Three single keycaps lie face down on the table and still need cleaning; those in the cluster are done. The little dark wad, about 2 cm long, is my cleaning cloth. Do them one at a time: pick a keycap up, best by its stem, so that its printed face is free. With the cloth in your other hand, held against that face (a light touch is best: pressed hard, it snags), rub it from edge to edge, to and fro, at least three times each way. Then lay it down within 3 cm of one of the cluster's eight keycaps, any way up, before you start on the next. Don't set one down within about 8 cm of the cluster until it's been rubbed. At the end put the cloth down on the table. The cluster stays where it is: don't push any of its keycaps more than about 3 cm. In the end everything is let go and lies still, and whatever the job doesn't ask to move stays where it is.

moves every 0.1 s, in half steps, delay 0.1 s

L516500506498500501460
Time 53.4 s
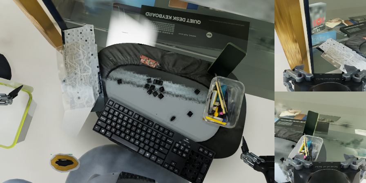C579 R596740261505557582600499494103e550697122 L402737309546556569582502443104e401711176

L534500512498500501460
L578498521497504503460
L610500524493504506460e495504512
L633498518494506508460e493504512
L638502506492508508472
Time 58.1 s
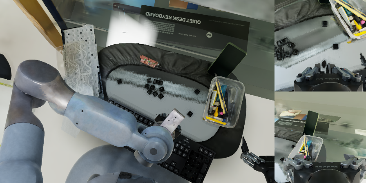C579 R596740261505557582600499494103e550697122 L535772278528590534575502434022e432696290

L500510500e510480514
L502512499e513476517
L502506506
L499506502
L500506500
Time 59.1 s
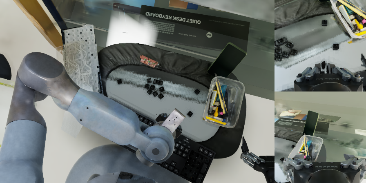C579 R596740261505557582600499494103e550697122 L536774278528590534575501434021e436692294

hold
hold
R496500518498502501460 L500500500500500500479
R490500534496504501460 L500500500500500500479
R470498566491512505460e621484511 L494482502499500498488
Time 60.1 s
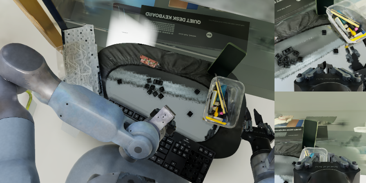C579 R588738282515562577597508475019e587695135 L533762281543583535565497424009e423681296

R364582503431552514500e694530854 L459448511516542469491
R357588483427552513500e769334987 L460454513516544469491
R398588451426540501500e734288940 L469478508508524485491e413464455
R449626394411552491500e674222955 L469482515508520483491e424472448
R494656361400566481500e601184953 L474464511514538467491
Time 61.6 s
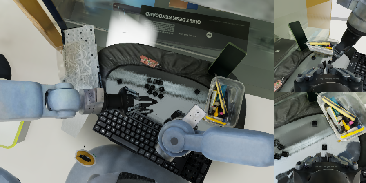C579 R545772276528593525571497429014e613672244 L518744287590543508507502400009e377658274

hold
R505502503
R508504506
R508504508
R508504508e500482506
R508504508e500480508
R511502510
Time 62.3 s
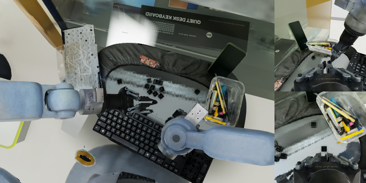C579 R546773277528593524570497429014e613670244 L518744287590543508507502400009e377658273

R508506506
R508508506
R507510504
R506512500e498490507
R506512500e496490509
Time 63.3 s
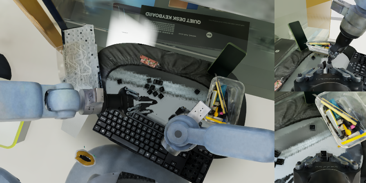C579 R549777279528593525570497429014e613668245 L518744287590543507507502400009e377658273

R498508501
R500508500
R500500500
R500500500
R500498500
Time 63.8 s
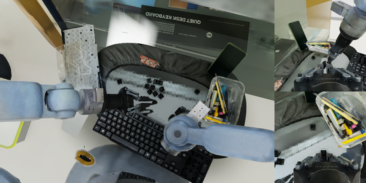C579 R549777280528593525570498429014e613669245 L518744287590543507507502400009e377658273

hold
R500500500500500500486
R500500500500500500486
R500500500500500500494
hold
hold
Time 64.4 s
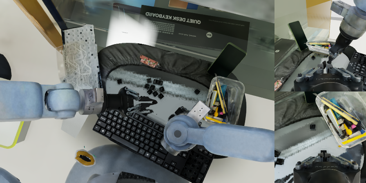C579 R549777279528593525570497429004e614668244 L518744287590543507507502400009e377658273

hold
R498482501
R499464502
R493446512506482515496
R490440517511464526496
R492446510515458531496
R487454512516452537496
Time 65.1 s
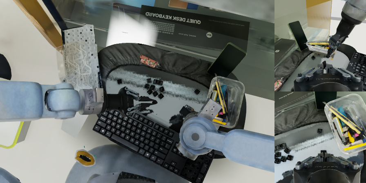C579 R547767282511594533581511443004e623660232 L518744287590543507507502400009e377659274

R492464508514452538496 L513510501
R497466513516454535496 L525520502
R502474514516454535496 L551538505
R504482515516452535496 L572554507
R508492514512460530496 L576552505
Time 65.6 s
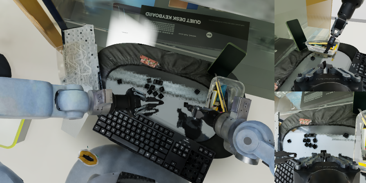C579 R541756284459582540587548491004e633651201 L526749287590543508507502400009e384663280

R510498514509468525496e499512498 L568544507e557558528
R506504507506478515496e500514506 L548526508e534544512
R508506506505488509496 L531514508
R501502502501494504496 L514506507
R504506501 L503504503
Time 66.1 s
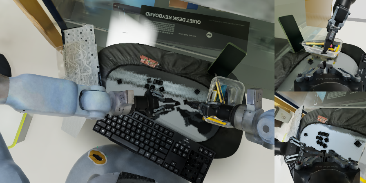C579 R542755286437570533577562514004e633652199 L539756288590543507507502400009e396673287

L499504504
L499502504
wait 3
L516492506
L530484511
L523478508
L507482504
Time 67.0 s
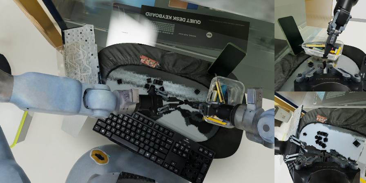C579 R542755286437571533577562514004e633652199 L542755289590543507507502400009e398674288

L496486499
L491484498
L500490500
L511498501
L515506502
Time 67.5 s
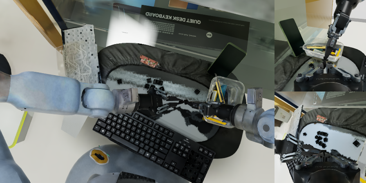C579 R542755286437571533577562514004e633652199 L542753289590544508507502400009e397673288

L516508504
R493496498 L516508504
L516506504e510518499
L507496502e498510494
L498488499
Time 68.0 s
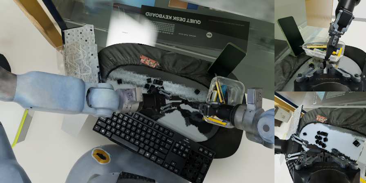C579 R542755286437571532577562514004e633652199 L544756289590544508507502400009e399675288

L491486496
R507502502 L491484496
R507504504 L490484494
R504502501 L490484494
L501492498
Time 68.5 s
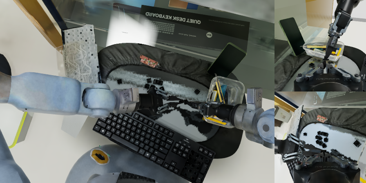C579 R542755286437571533577562514004e633652199 L541754289590544508508502400009e396674287

L513498501
L516506504
L516508504
R493496498 L516510504
L516506504
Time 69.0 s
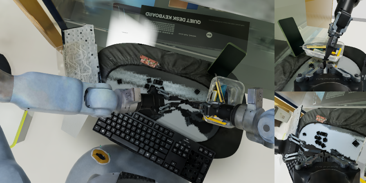C579 R542755286437571533577562514004e633652199 L543755289590544507507502400009e398675288

L507496502
L498488499
L491486496
R505504503 L489484497
R507504502 L489484497e480498489
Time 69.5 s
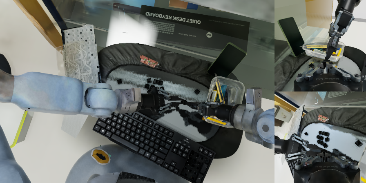C579 R541755286437570532577563514004e633652199 L543754289590544508508502400009e398675287

R504502501 L491484496e482500486
L503492497
L514500498
L517506502
R496498499 L516508504
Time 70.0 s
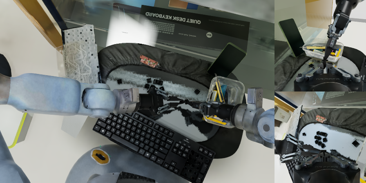C579 R542756286438571533578562513004e633652199 L542753289590543507507502400009e396675286

R493496498 L514510505
R496498499 L515508502
L506498500
L498488499
L493484498
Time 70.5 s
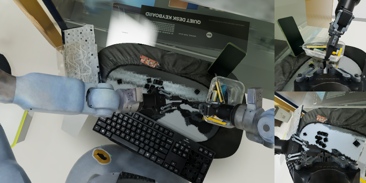C579 R542755286437571533577562514004e633652199 L544755289590544508507502400009e398677287

L491482496
L490484494
L490484494
L501492498
L513500501
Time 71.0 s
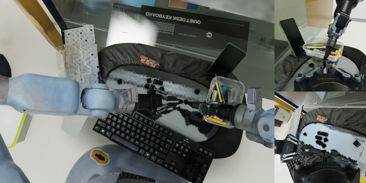C579 R542755286437571532577562514004e633652199 L541753289590544508507502400009e395675286

L516506504
L516508504
R493496498 L516510504e510518499
R496500499 L515508502e510518499
R498500499 L506496500
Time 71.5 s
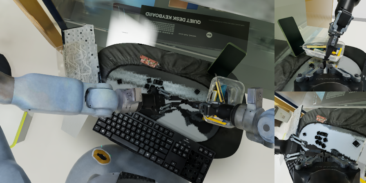C579 R542755286437571533577562514004e633652199 L544755289590544508507502400009e397677286

L498488499
L493484496
R507504502 L491484496
R509506504 L489484497
R509506502 L490484494
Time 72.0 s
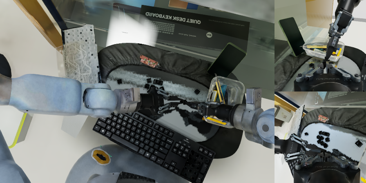C579 R541755286436570532577563514004e633652200 L542754289590544508508502400009e396677285

R506504500 L503494497
R504502499 L515502500
L513502501
L506498500
L504496501
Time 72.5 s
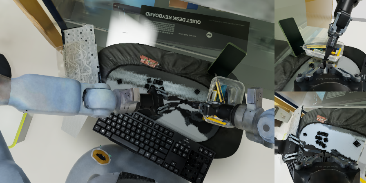C579 R542755286437571533577562514004e633652199 L542754289590544508507502400009e395676285

L504496499
L504496499
L504496499
L504496499
L504496499
L504496499
L504498499
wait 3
L479492499
L456488497
R494502502502494493496 L426470495
R491502505507490486496 L405456492
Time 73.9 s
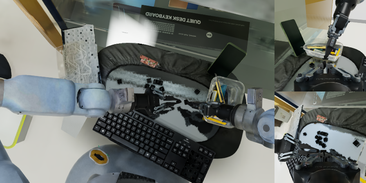C579 R542756286438571532578561514004e633652201 L537751288590543507507502400009e390673282

R476504511513478472496 L407448494e411450424
R466510513516468458496 L419448493e423456421
R455512516517464456496 L445464496
R457520516519464454496 L464478497
R456528514517466454496e462484622 L481490499
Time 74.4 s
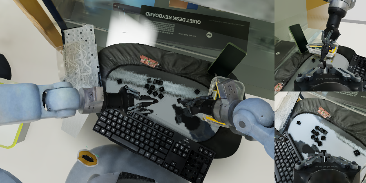C579 R537761288458586529587530540004e630653215 L518740287590543507507502400009e373663267

R457534509515466457496e450478631 L492500502
R467536509512472468496 L496504501
R475540507508480477496 L496504501
R489536507505492486496e464494559 L496504501
R493528504e474482542 L496504501
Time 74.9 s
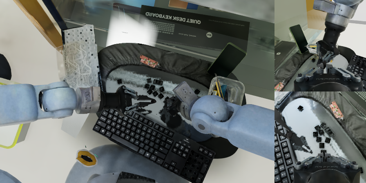C579 R529771290478593531579499561004e620652240 L517739287590543507507502400009e372661266

R504512507 L496504501
R505502505 L496504501
R503498505 L498502501
R502498506
R502498506
R502498506
R502498506
R502498506
R501498504
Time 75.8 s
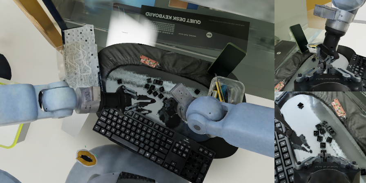C579 R529774291479593531579497562004e617650245 L517739287590543507507502400009e372661266

hold
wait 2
R501504502
R501510502
R500516500e487486520
R499518498e481482524
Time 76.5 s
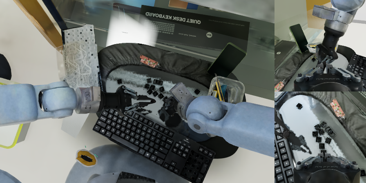C579 R529775292479593531579497561004e616650246 L517739287590543507507502400009e372661266

R502512501
R502508499
R501504498
R501504498e494490508
Re494490508
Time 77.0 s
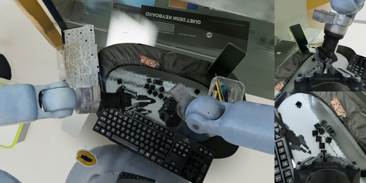C579 R529777292479593531579497561004e614648249 L517739287590543507507502400009e372661266

hold
hold
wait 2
R499500498498500501514
R500500500500500500509
R501500502500500500506
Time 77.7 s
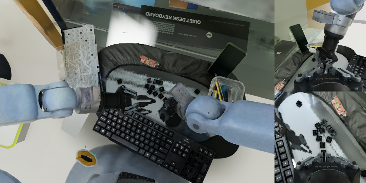C579 R529777291479593531579498561009e613647249 L517739287590543507507502400009e372661266

hold
hold
hold
R502482499
R506466500
R518456506502522501500
